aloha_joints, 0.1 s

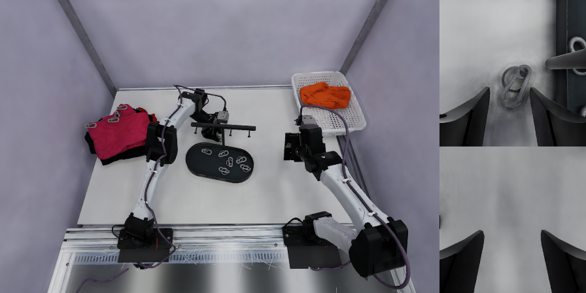R joints 12 59 43 -29 9 8, 286 -264 144, 73 -1 -69, 0 -100 1, 60. L joints -20 151 134 -70 49 81, 446 29 23, -21 -73 -65, -97 23 5, 43. Camera -177 13 955, 52 1 -86, -1 -100 -2
[-0.348, 2.638, 2.347, -1.218, 0.858, 1.411, 0.51, 0.213, 1.034, 0.751, -0.503, 0.162, 0.142, 0.71]

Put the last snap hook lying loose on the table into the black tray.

[-0.347, 2.644, 2.346, -1.212, 0.867, 1.411, 0.00, 0.213, 1.034, 0.751, -0.503, 0.162, 0.142, 0.72]
